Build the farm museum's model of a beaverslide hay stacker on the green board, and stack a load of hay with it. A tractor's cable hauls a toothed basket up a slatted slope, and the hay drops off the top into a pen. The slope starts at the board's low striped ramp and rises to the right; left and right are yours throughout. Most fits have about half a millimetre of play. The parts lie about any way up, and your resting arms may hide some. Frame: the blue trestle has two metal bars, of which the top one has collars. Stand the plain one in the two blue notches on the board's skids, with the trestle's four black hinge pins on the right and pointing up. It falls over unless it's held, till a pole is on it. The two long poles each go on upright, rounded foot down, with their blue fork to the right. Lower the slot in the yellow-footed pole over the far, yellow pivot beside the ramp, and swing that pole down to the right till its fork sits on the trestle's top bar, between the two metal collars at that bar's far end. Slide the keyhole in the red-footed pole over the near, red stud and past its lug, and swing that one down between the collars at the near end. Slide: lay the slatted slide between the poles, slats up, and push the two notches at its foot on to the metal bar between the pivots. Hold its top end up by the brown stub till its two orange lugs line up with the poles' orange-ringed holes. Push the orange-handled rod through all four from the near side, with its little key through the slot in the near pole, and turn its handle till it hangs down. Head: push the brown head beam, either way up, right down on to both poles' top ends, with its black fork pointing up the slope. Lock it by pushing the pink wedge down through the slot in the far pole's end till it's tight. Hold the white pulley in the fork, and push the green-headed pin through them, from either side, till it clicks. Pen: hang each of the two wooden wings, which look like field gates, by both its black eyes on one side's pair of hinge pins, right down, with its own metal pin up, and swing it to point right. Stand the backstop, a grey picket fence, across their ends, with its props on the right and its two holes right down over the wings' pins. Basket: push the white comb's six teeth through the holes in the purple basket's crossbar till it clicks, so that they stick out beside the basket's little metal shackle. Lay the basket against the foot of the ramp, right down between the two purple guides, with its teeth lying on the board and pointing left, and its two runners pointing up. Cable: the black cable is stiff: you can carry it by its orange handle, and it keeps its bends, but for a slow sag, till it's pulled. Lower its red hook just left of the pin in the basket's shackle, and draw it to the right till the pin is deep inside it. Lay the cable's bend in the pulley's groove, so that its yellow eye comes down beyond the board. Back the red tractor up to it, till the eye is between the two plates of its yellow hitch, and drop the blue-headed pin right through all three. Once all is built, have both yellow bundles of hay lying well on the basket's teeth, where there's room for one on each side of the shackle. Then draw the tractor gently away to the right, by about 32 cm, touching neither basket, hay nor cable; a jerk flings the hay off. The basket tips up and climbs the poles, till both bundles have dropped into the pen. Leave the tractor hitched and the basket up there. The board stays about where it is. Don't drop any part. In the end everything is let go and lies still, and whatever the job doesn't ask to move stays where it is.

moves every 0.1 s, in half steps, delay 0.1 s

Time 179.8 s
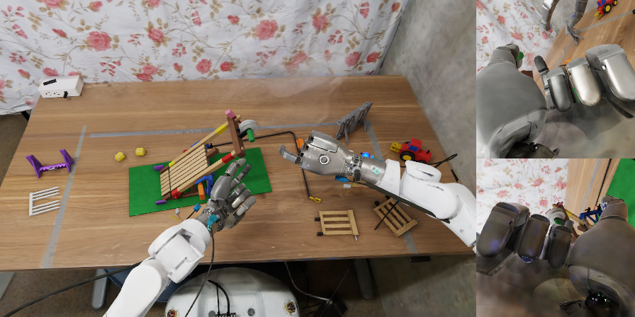C556 R543673371473561574579558481049e622628254 L504665357570468564528594517026e420669234

R623564450472524496500e509488424 L491494457520508555500
R626564448472524498493e503498428 L490502463518508555500
R625558452474526500495 L492506467518508555500e583518431
R625558454474526498494 L480516473516504555500e566510442
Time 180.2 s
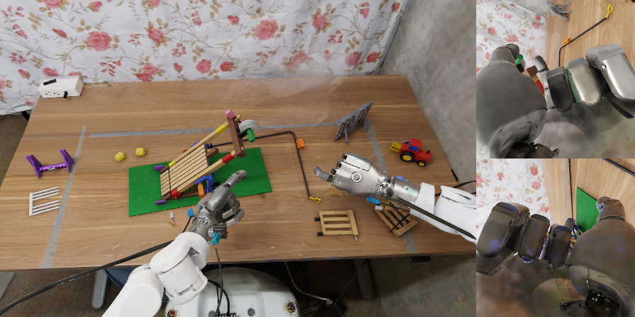C556 R567685361485575565576551459040e624625241 L502664349582491556489594531026e419669231

R625558452472526498500 L477518477516504555500
R625558452472526498500 L483516481516506555500
R625558452474526498500 L489518485518506555500e496500500
R623558452474526498500 L489522489518506555500e492498505
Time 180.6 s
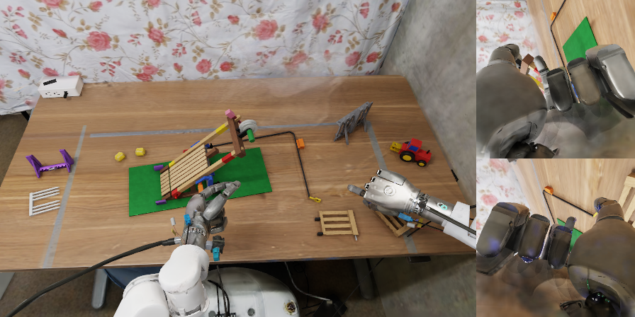C556 R591697352496586551568540438036e625623234 L496668346582518555454577543026e422669227

R623558452474526500500 L493528490516508555500
R613552457476524500500 L490532495516508555500
R603550461478522499500 L488536501518508557500
R582538469482516499500 L490542505518508557500
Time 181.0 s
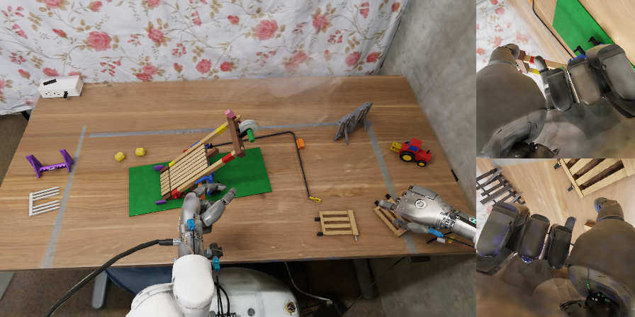C556 R613708343504593536556527422036e625621233 L493674346572542556430547554026e419669231

R568532474484514499500 L489544509516508557500e486498529
R545522483490510499500 L487550515516506557500e492500530
R531516488494506500500 L487554517516506557500
R514508495 L489554519515508553500
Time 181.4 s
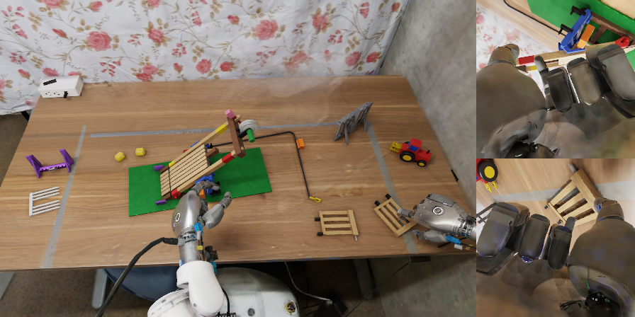C556 R623713339507596528551520416036e625620235 L489683349553560560421509561026e415668237

R504502500 L488548523515506547500e496498528
L488542525512504539500e507502512
L493548520506504530500
L493532518507502522500
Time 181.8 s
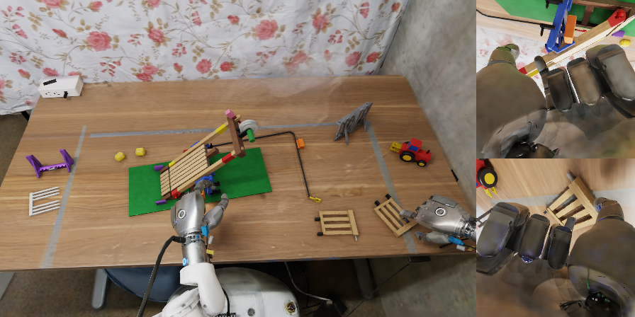C556 R624713339507596527550520416036e625620235 L487691354537567564424481563026e414668242

L495520516505502516500
L499508508503502508500e511504489
L500502504e511506481
L500508498
